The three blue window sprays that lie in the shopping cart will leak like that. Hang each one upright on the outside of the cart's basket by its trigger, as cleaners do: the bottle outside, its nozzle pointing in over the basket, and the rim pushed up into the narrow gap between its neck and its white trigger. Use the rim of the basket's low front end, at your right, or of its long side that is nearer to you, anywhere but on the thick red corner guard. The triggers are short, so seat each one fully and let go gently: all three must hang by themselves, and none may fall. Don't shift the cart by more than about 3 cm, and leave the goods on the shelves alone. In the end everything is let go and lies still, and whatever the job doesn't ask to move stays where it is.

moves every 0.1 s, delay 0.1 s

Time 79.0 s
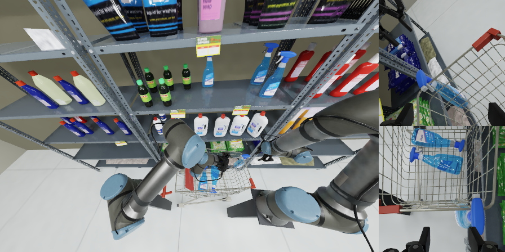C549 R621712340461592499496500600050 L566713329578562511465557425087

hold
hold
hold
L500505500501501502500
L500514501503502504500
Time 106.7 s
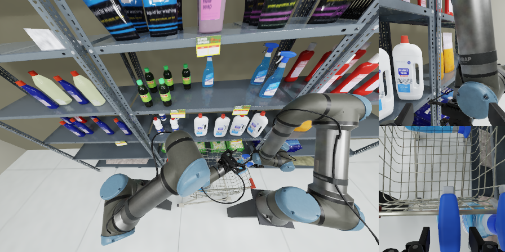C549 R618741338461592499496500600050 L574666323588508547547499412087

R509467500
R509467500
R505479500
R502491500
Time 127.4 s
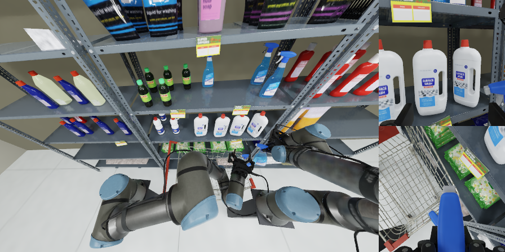C549 R619678339473593524553493584029 L576666331545502589589500455087

R536527480497491501490
R532525480498492501490
R528523480498493502490
R523519482499494503490
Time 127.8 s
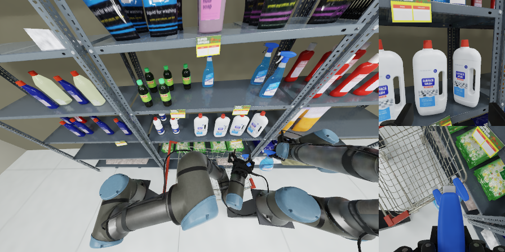C549 R631687332470594518544497590029 L576666331545502589589500455087

R518515485499495503490
R512512488500496502490
R508507493
R504503497
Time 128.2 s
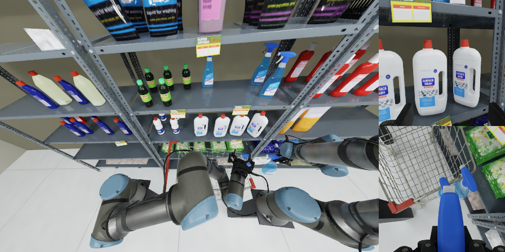C549 R637693326466593515538499592029 L576666331545502589589500455087

hold
hold
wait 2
R499503500500499501490
R497511502500496502490
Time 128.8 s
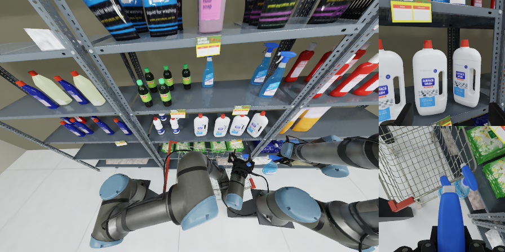C549 R638693326466593515538499593029 L576666331545502589589500455087

R495523504500493503490
R493536505499489505490
R489546504499486507490
R486554501500484508490
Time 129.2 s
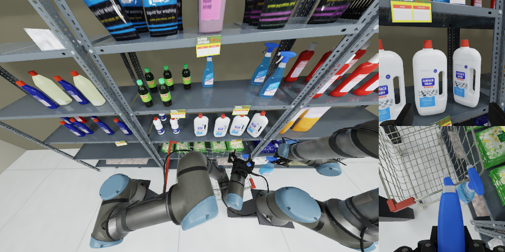C549 R636702327460591511528501596029 L576666331545502589589500455087

R483560496501484509490
R481562491501484509490
R479561487501485509490
R479556484501486509490
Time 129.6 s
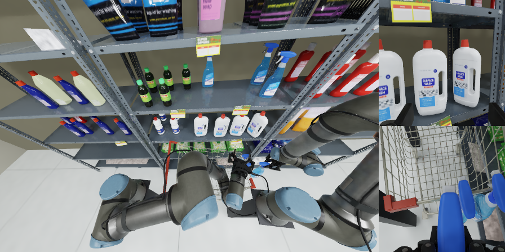C549 R630724326449586503509502600029 L576666331545502589589500455087

R480548483502489508490
R484537485502491506490
R489523489501495504490
R495510495500497502490
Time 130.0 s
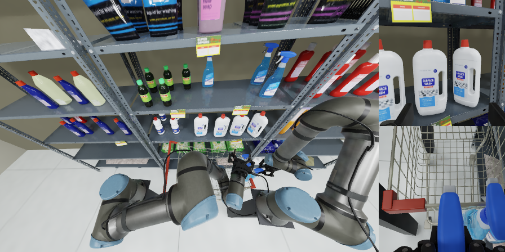C549 R624740320442581497495500600029 L576666331545502589589500455087

R499502499
hold
hold
hold
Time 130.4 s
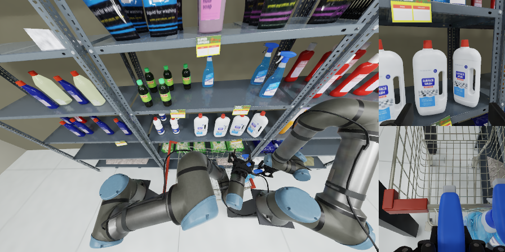C549 R623742320441581496493500600029 L576666331545502589589500455087

hold
R498502500
R496504500500501500490
R494506500
R493506499499502500490
R492506499
R491506498
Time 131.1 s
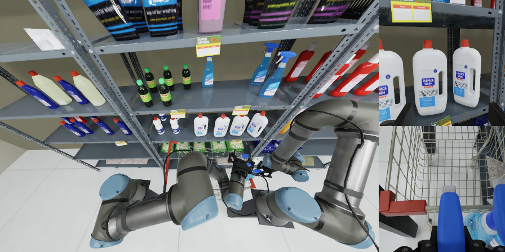C549 R621743320441581497495500600029 L576666331545502589589500455087

R491506499
R493506499
R494507499
R495507498
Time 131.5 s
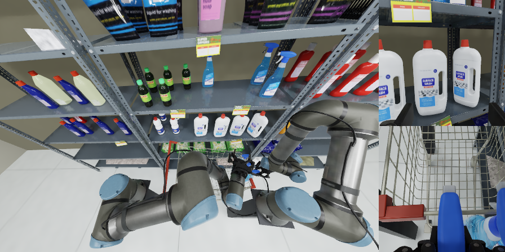C549 R619745320441581497495500600029 L576666331545502589589500455087

R495508499
R497507499
R498505499
R499505500
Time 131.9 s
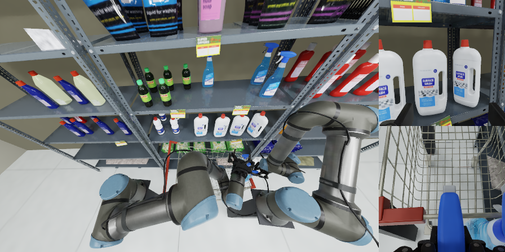C549 R617748319441580497495500600029 L576666331545502589589500455087

R499505500
R499505500
R499504500
R498504500
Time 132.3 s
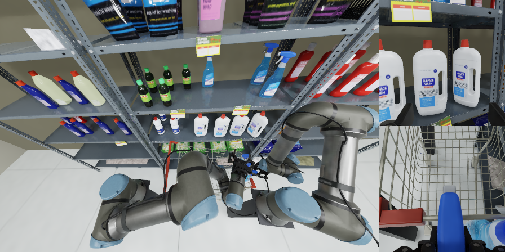C549 R617749319441581497495500600029 L576666331545502589589500455087

R498505499
R499504499
R499504499
R499503500
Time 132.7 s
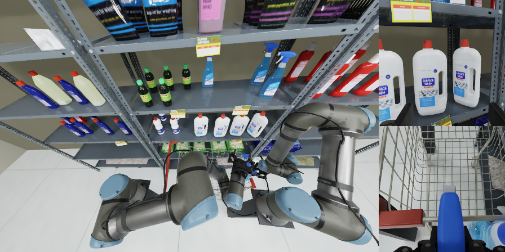C549 R616750319441581497495500600029 L576666331545502589589500455087

R499503500
R499503500
R500500500
hold
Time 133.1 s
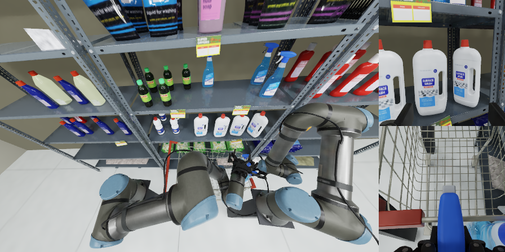C549 R616751319441581497495500600029 L576666331545502589589500455087

hold
hold
R500500500500500500521
R500500500500500500521
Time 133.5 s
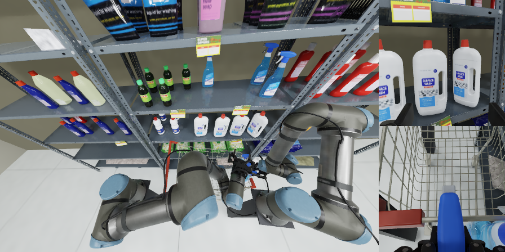C549 R616751319441581497495501600029 L576666331545502589589500455087

R500500500500500500521
R500500500500500500515
hold
hold
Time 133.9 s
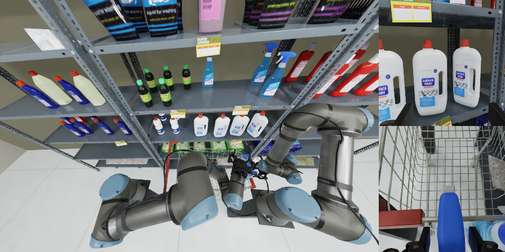C549 R616751319441581497495501600050 L576666331545502589589500455087

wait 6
R503496500
R507491500
R515480501
R520473501
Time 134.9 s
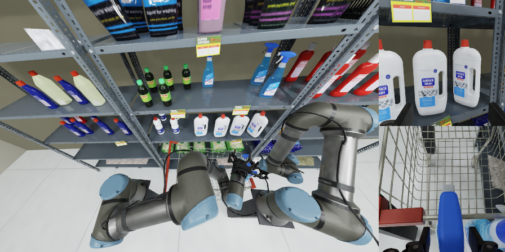C549 R618749319441581497495501600050 L576666331545502589589500455087

R520469501
R516470501
R512470501
R511469501
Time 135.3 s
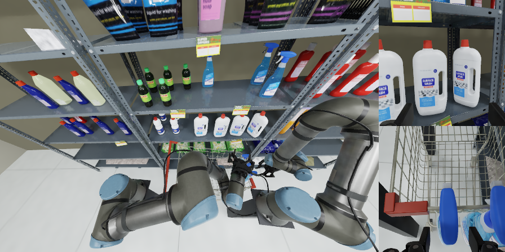C549 R624738320441581497495501600050 L576666331545503589589500455087

R507480500
R503492500
hold
hold
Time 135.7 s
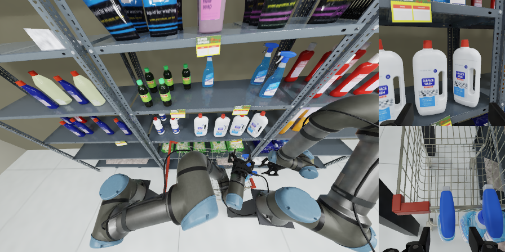C549 R626732320441581497495500600050 L576666331545503589589500455087

hold
hold
hold
hold
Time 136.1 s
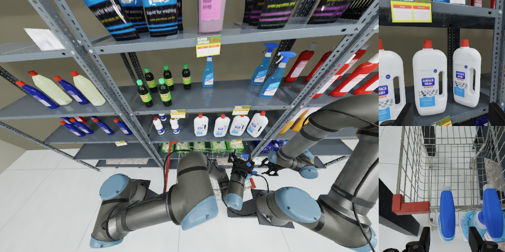C549 R626732320441581497495501600050 L576666331545503589589500455087

hold
hold
hold
hold
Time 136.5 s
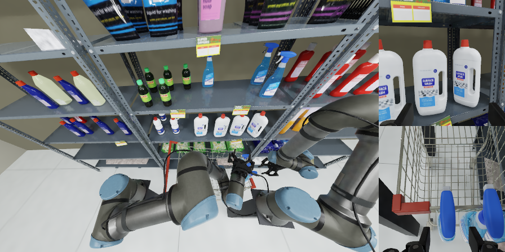C549 R626732320441581497495501600050 L576666331545503589589500455087

hold
hold
hold
hold
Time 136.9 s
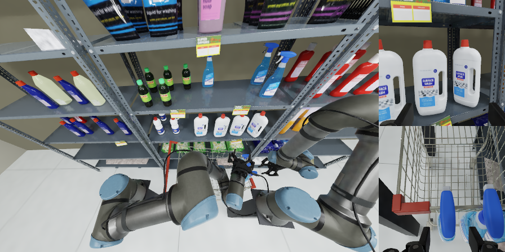C549 R626732320441581497495501600050 L576666331545503589589500455087

done
